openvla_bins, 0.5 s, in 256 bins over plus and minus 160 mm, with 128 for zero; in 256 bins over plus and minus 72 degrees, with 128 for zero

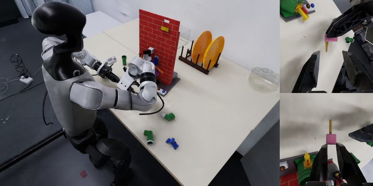R -52 -47 888, -24 37 90, -79 -61 4, 13. L -105 -61 893, 80 60 -5, -13 9 -99, 38. Camera 683, 0 -70 -72

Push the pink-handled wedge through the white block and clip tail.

128 128 128 128 128 128 0 128 127 128 128 128 128 115
